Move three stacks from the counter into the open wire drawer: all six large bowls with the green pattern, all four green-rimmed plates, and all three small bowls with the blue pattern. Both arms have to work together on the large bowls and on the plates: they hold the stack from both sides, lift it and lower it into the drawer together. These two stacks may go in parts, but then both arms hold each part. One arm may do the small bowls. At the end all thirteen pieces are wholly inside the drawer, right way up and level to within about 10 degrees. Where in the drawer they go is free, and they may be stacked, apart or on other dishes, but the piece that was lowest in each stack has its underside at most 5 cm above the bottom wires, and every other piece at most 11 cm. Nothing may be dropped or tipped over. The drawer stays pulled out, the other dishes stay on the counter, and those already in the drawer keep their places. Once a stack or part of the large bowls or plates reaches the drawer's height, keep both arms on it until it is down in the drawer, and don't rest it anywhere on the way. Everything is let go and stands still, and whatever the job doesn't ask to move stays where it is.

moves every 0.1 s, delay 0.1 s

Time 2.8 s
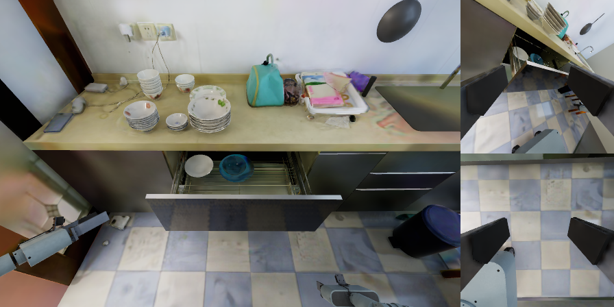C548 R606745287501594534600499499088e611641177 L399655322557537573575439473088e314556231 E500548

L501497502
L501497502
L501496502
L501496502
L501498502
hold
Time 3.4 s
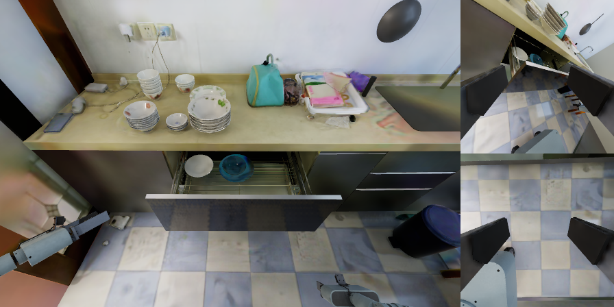C548 R606745287501594534600499499088e611641177 L400655322557537574574439473088e315556232 E500548

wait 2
L500500501e501500502
L500502505500501502500e501499505
L502504510500504504500e503498509
L503504515500506507500e504496513
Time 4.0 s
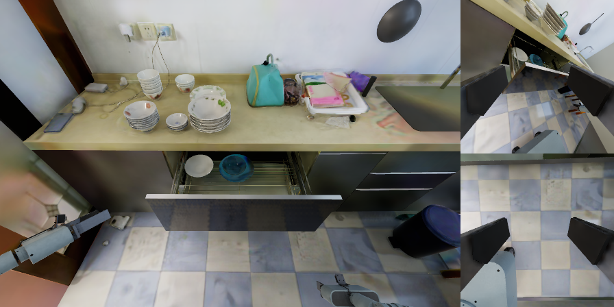C548 R606745287501594534600499499088e611641177 L400655324558538572575441471088e315555234 E500548

L503505520500507509500e505495516
L504505527500508510500e507495520
L505504532500508512500e509495524
L507501537500508513500e511494526
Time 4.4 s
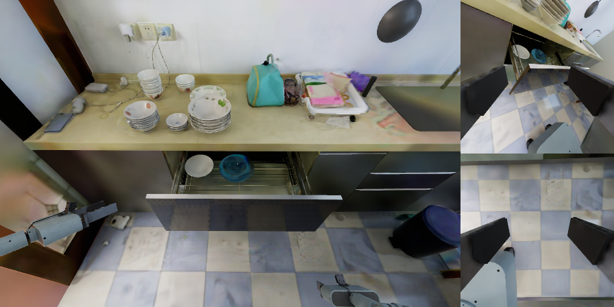C548 R606745287501594534600499499088e611641177 L402658335559548565580453462088e318553242 E500548

L509497543500508513500e513495528
L511493548500508513500e515497530
L514488552500507513500e518498532
L517482555501505513500e520500533
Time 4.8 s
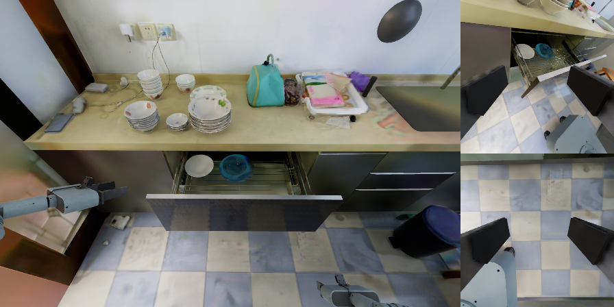C548 R606745287501594534600499499088e611641177 L405656355555560558583469454088e324552254 E500548

L522476556501504512500e522503532
L526471555501502511500e524506532
L532465551499500507500e526508532
L532464547499499506500e527510531
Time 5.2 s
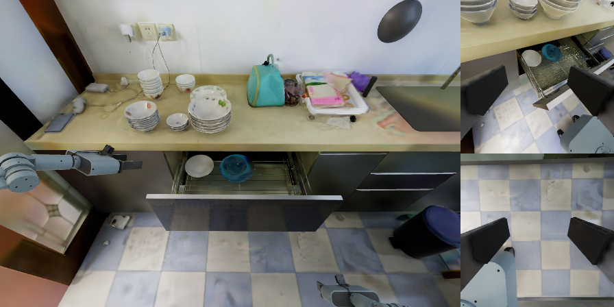C548 R606745287501594534600499499088e611641177 L414644378545569557586484451088e334554267 E500548

L535461541497497504500e529513530
L535462534496497502500e530515528
L536464526494496499500e531517526
L535468517491495497500e532519524
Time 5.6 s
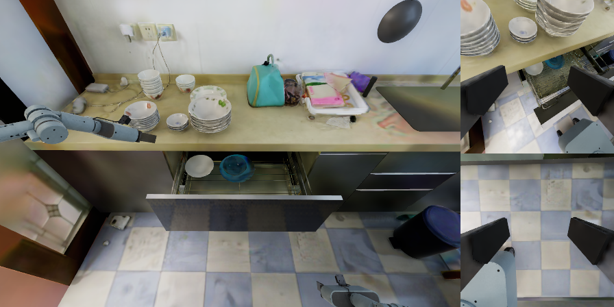C548 R606745287501594534600499499088e611641177 L425630392539574555589486456088e344558277 E500548

L534473508490495495500e533520522
L532479500488495494500e532521519
L530486492485496493500e533522517
L530492485484497492500e533523515
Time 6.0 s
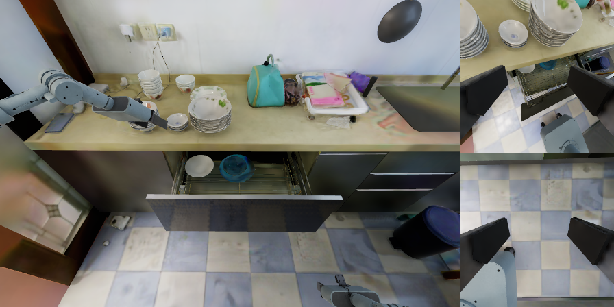C548 R606745287501594534600499499088e611641177 L438619393540581543591472469088e359568287 E500548

L529497480483498492500e532523512
L527501476482499492500e531522510
L526503472482499492500e529521507
L524505471483500492500e526520505
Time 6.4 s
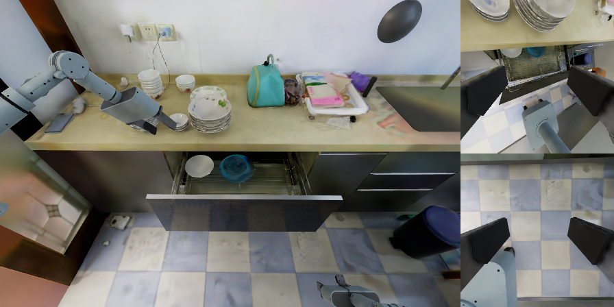C548 R606745287501594534600499499088e611641177 L448619383549585521587455481088e371576291 E500548

L521506471484502492500e524518503
L519506472485502493500e522516502
L517506475487502494500e519514501
L514505479490502495500e515511501
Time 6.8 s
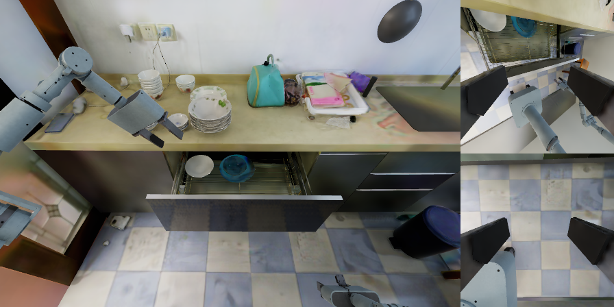C548 R606745287501594534600499499088e611641177 L455622371557582501582443490088e380583292 E500548

L510503485493502497500e511508500
L506501491496501498500e507504501
L504500497e502501500
L502501499
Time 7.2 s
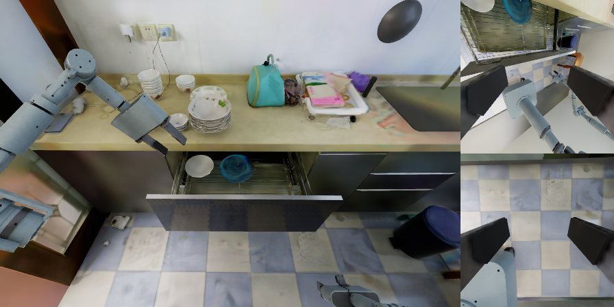C548 R606745287501594534600499499088e611641177 L458622367560580495580440493088e383586292 E500548

hold
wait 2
R503499499e503499498
R513496497502500500500e511496492
R525491496505500499500e521491485
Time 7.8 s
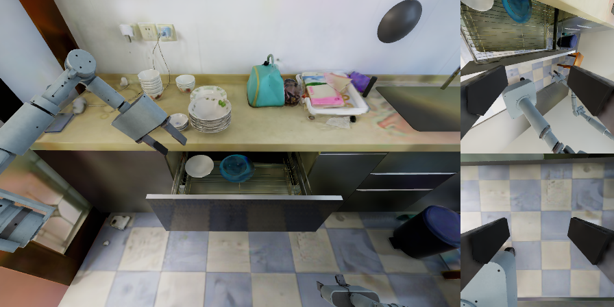C548 R607744287501593536600500499088e614640175 L458622367560580495580440493088e383586292 E500548

R537486492507500498500e532485478
R545478490508500498500e542479473
R550470488509499498500e549471470
R551461489511497498500e556462469
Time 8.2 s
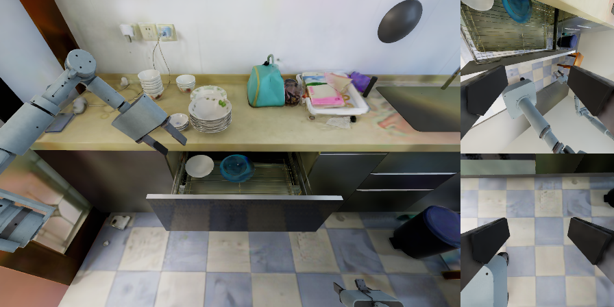C548 R625734284502588548600498499088e629630166 L458622367560580495580440493088e383586292 E500548

R548453489512496499500e561453470
R541444490511494500500e563444474
R532438492511493501500e564435481
R520433495511492502500e564428490
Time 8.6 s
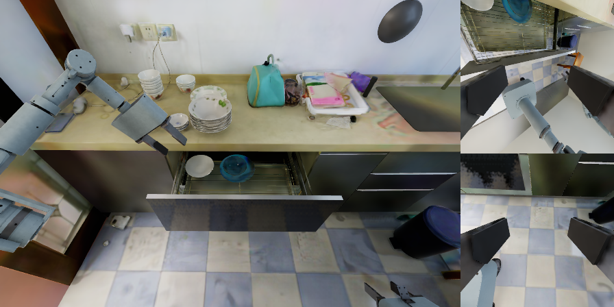C548 R642710282497577564600499505088e654608156 L458622367560580495580440493088e383586292 E500548

R506432495509491504500e561422500
R494433496508492506500e557420512
R483437496506492508500e551420524
R474443496503492509500e545423535
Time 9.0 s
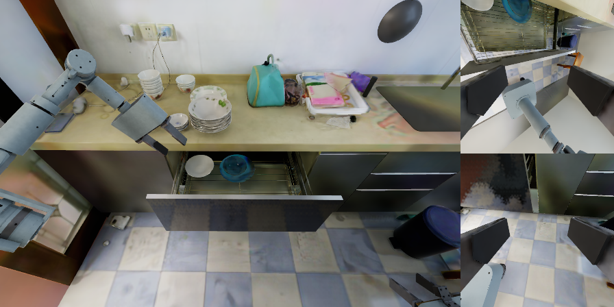C548 R641684282485568572599505516088e676581158 L458622367560580495580440493088e383586292 E500548

R469450495501494511500e537429545
R464457495500494511500e531436553
R464468492496497511500e525443561
R465475491495498510500e517453561
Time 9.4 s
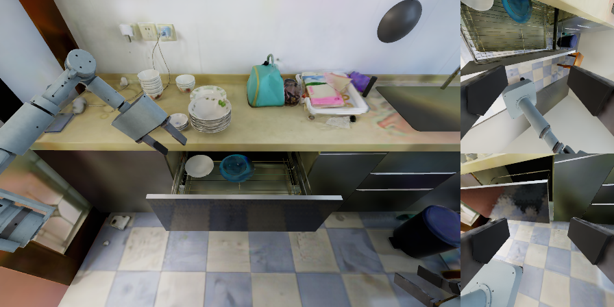C548 R626661281467562572594524523088e691550179 L458622367560580495580440493088e383586292 E500548

R467482490494498509500e510464558
R472488490493499507500e505472553
R476493490494501506500e502481547
R480496490494501505500e500487539
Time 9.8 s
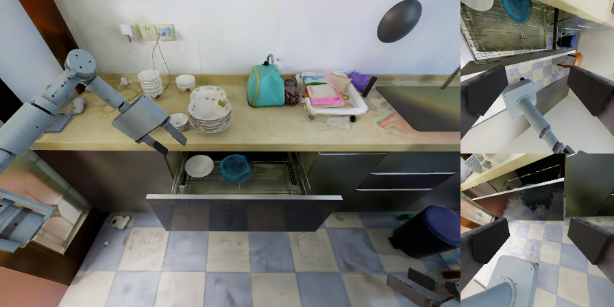C548 R614654278460562567591536520088e695537201 L458622367560580495580440493088e383586292 E500548

R485499491495500503500e499491529
R492499496e499496517
R497501498e500498506
hold
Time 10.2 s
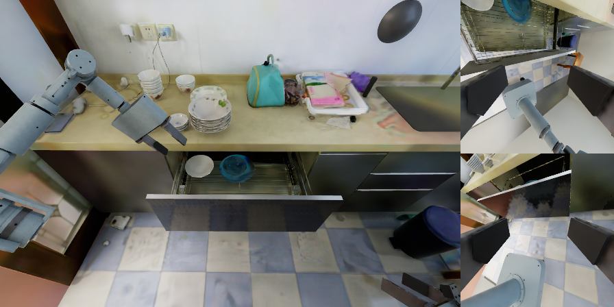C548 R610654276458564564590539519088e695535210 L458622367560580495580440493088e383586292 E500548

hold
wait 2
R500500501e500499501
R499501506499498500500e500498505
R498503512499495499500e499498511
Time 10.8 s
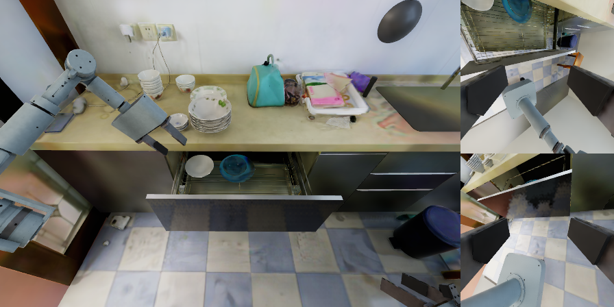C548 R608654276457565563589540519088e695535212 L458622367560580495580440493088e383586292 E500548

R497504520501493498500e498499518
R496506526500492497500e497500525
R494507530499491496500e496500530
R491506538500490496500e494501534
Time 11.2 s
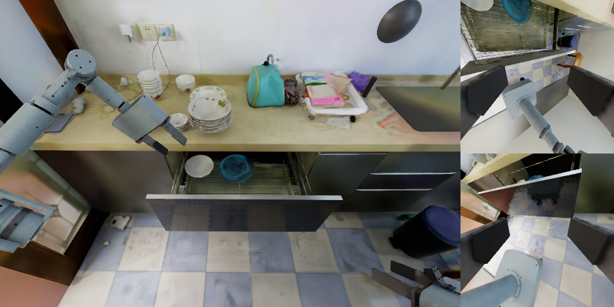C548 R607656286453567557588536530088e693535222 L458622367560580495580440493088e383586292 E500548

R487506544500489495500e492503539
R483504550500488494500e489504543
R478502555500488494500e486506547
R472500560500490494500e482509549
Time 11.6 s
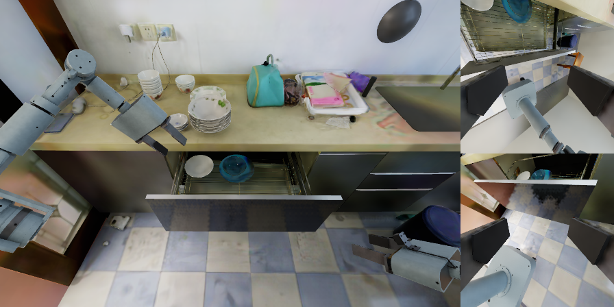C548 R600659307450572549585529545088e688537239 L458622367560580495580440493088e383586292 E500548

R465497563500491495500e478512552
R458494564499492495500e476518548
R451488568500494495500e474524545
R444483567500497497500e468523549
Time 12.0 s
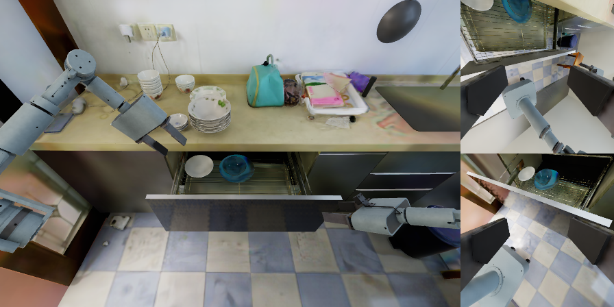C548 R584656334451576542582523553088e678542260 L458622367560580495580440493088e383586292 E500548

R437479562499498499500e462523549
R433475557498500501500e459525546
R431473550496503502500e455527542
R430471543495505503500e452529539
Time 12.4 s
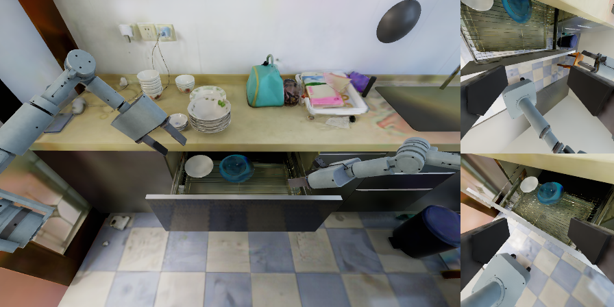C548 R558647359452578540582524551088e661553279 L458622367560580495580440493088e383586292 E500548

R431469536493506505500e450529534
R434470527491507506500e449529529
R438472519490508506500e449529524
R442475511488508507500e449528520
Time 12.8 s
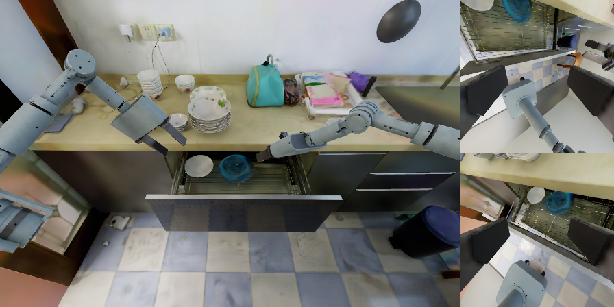C548 R535636370451580536585534540088e643563290 L458623367560580495580440493088e383586292 E500548

R447478504486508508500e450525515
R453482498485508508500e453523511
R458485493484508507500e455521508
R463488490484507507500e458519505
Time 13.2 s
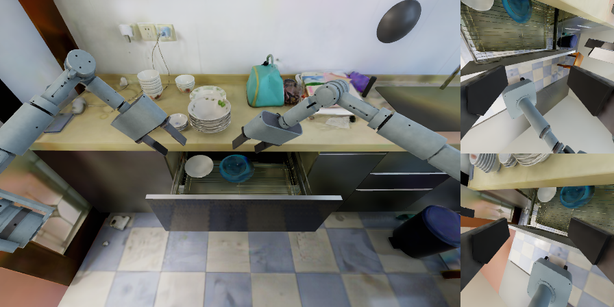C548 R513626371447582523585550517088e621574297 L458623367560580495580440493088e383586292 E500548

R467490487484505506500e462517503
R473493486485504505500e467514501
R477494486487504505500e473512500
R483496488490503504500e480509499
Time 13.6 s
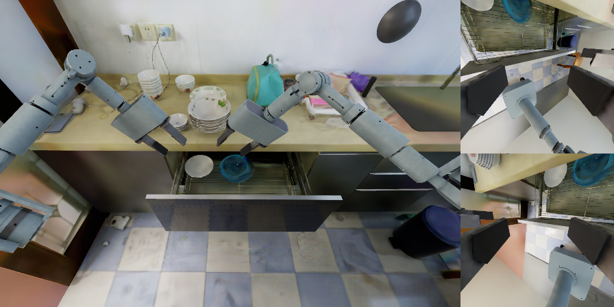C548 R501623365442581509581558499088e608580298 L458623367560580495580440493088e383586292 E500548

R487497490493502503500e485506499
R492499494495501501500e491503500
R497499498e495500500
hold
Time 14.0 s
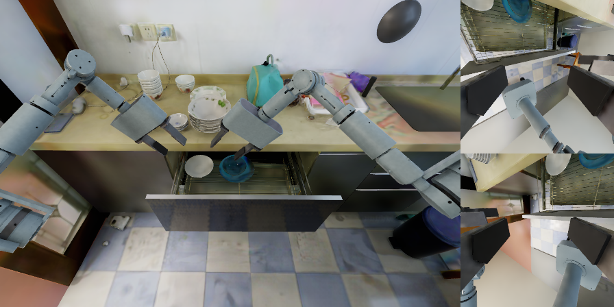C548 R498623363441580504580560493088e603582298 L458623367560580495580440493088e383586292 E500548

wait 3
B505501500
B510502500
B514502499
B518503499
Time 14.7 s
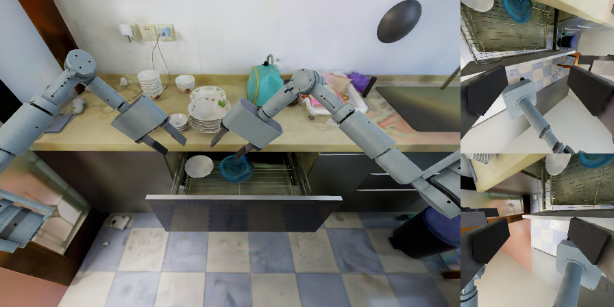C548 R498622364440580504580560493088e602582299 L457623368560580495580440493088e383586293 E500548

B519503499
B519504499
B519504499
B519504499
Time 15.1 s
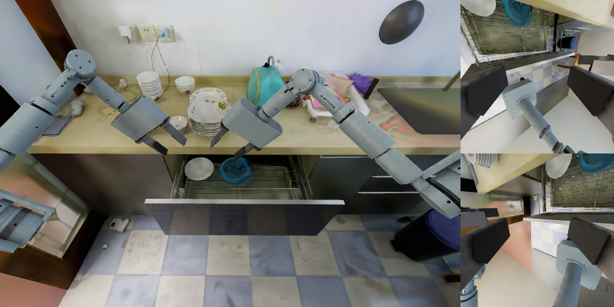C548 R493621363440580504580560493088e598580298 L453621367560580495580440493088e378584293 E500548

B519503499
B519503499
B519503499
B519504499
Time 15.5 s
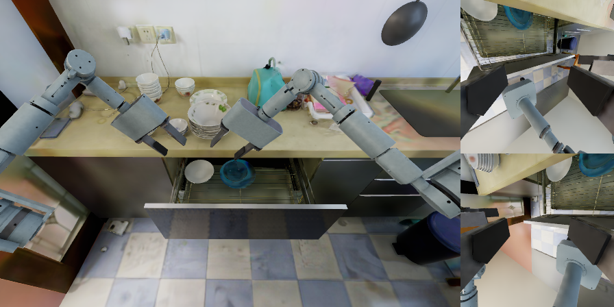C548 R494625363441580505580560492088e597584296 L453625367560580494580440492088e378588294 E500548

B519504499
B519504499
B519504499
B519503499
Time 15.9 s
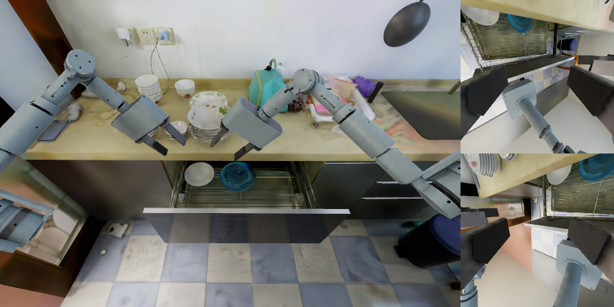C547 R495622364440580503580560495088e600581301 L454622368560580496580440495088e381585292 E500548

B519503499
B519503499
B519504499
B519504499
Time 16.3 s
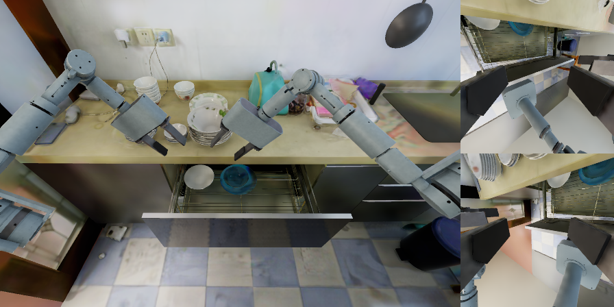C548 R491620362440580505580560493088e595580296 L450620366560580495580440493088e376584292 E500548

B520504499
B520504499
B520503499
B519503499
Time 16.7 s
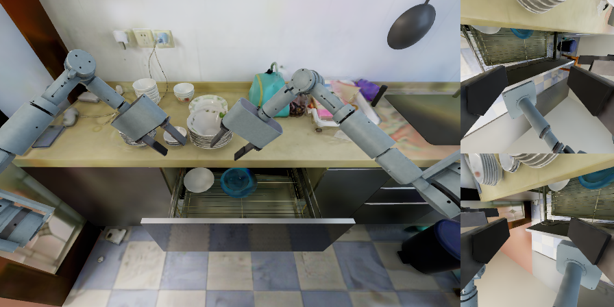C548 R494621362440580504580560494088e598581297 L453621366560580495580440494088e379585291 E500548

B519503499
B519504499
B519504499
B519504499
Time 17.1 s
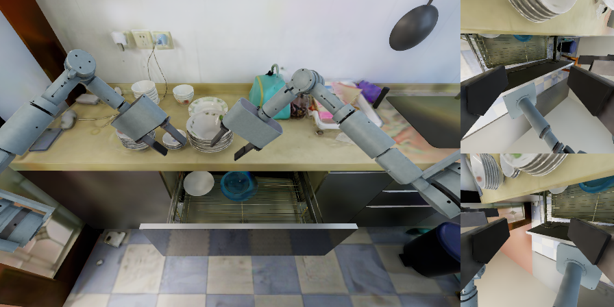C548 R495619364440580504580560493088e599578299 L454619368560580495580440493088e380582294 E500548

B519504499
B519504499
B519503499
B519503499
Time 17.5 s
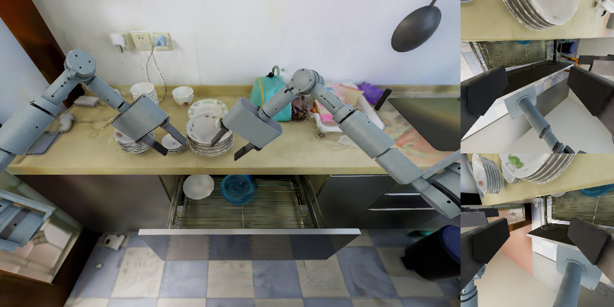C547 R494620365440580504580560493088e598579299 L454620369560580495580440493088e379583295 E500548

B519503499
B519504499
B519504499
B519504498
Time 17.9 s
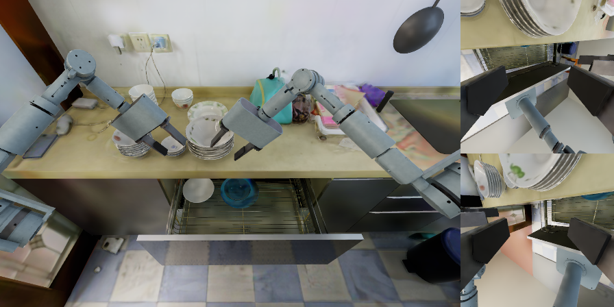C548 R494622362440580505580560493088e598581297 L453622367560580495580440493088e379585292 E500548

B519504498
B519503499
B519503499
B519503499
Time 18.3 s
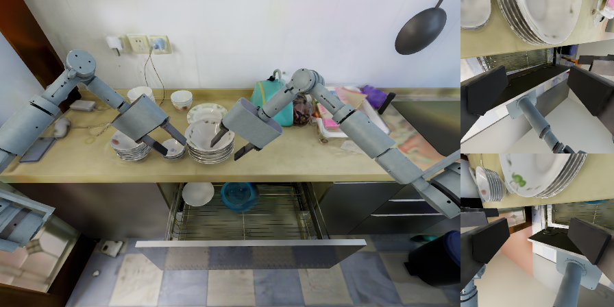C548 R497625363440580505580560493088e601585297 L456625367560580494580440493088e382589294 E500548

B519504499
B519504499
B519504499
B519504499
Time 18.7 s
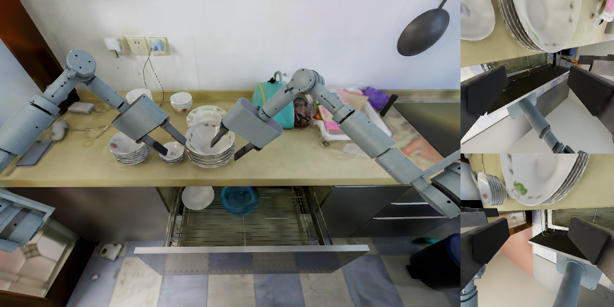C548 R494621361440580505580560493088e598580295 L453621365560580495580440493088e379584291 E500548

B519503499
B519503499
B519503499
B519504498
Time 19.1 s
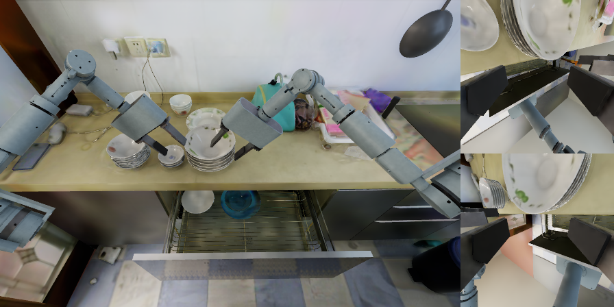C548 R494619363440580504580560494088e599579299 L453619366560580495580440494088e380582291 E500548

B519504498
B520504499
B520504499
B520504499
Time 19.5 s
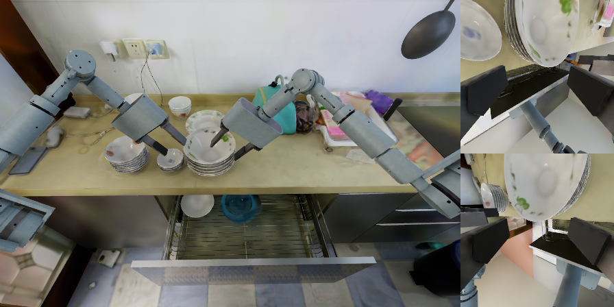C548 R494620357440580504580560493088e598579292 L453620361560580495580440494088e379583286 E500548

B519503499
B519503499
B519503499
B519504499
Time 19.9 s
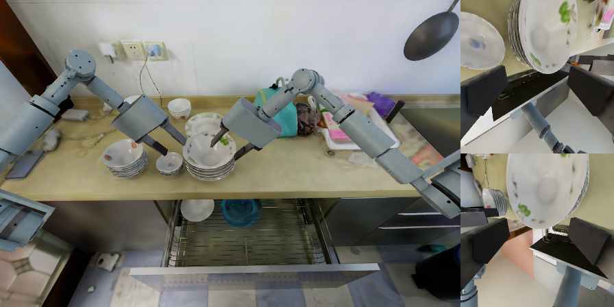C548 R494620361440580504580560493088e598579296 L453620365560580495580440494088e379583290 E500548

B519504499
B519504498
B519504498
B519503499
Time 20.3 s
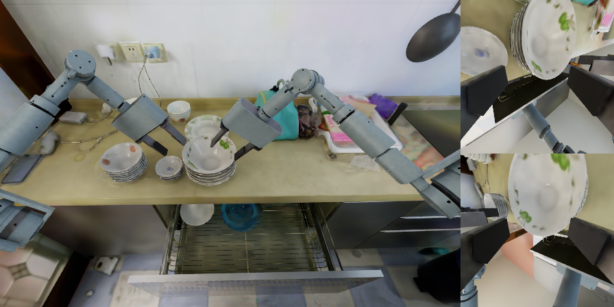C548 R494621362440580504580560494088e599580298 L454621366560580495580440494088e380584291 E500548

B519503499
B519503499
B519504499
B519504499
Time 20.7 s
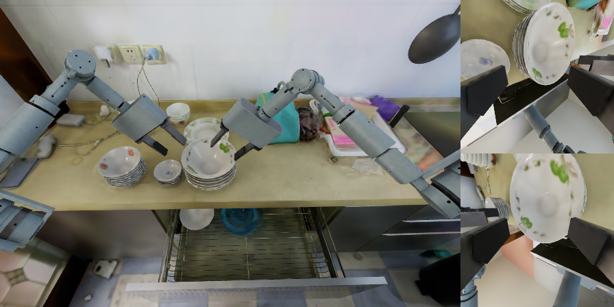C547 R495620363440580505580560493088e599579297 L454620367560580495580440493088e380583293 E500548

B519504499
B519504499
B519504499
B519504499
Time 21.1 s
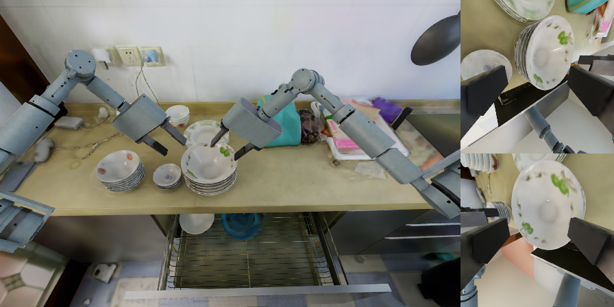C548 R494621363440580505580560493088e599581298 L454621367560580495580440493088e379585293 E500548

B519503499
B519503499
B519503498
B519504498
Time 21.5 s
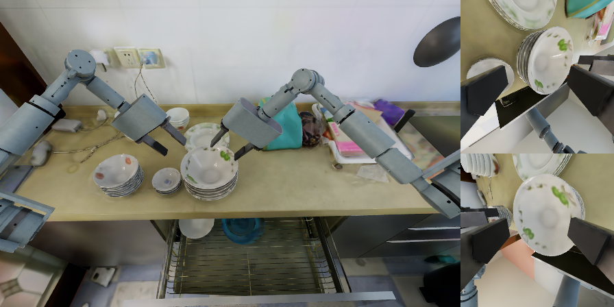C547 R493623366440580504580560494088e598582301 L453623370560580495580440494088e379586295 E500548

B519504499
B519504499
B519504499
B519503499
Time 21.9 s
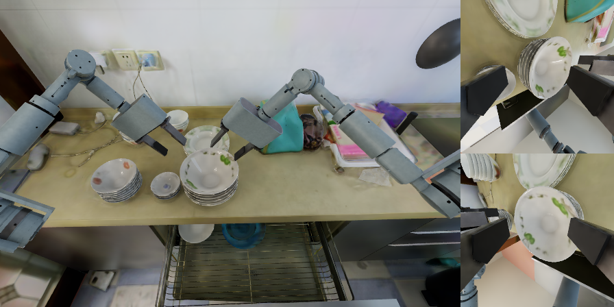C548 R496620365440580504580560494088e600580300 L455620369560580495580440494088e381583294 E500548

B519503499
B519503499
B519504499
B519504499
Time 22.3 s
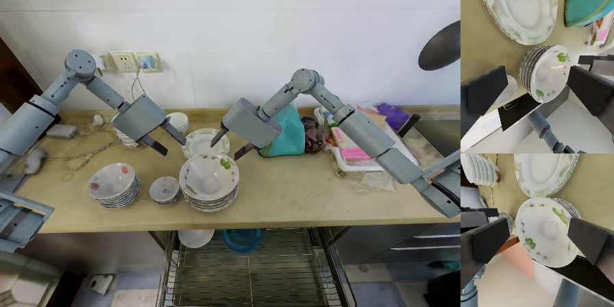C547 R494620365440580504580560494088e599579300 L454620369560580495580440494088e380583294 E500548

B519504499
B519504499
B519503498
B520503498
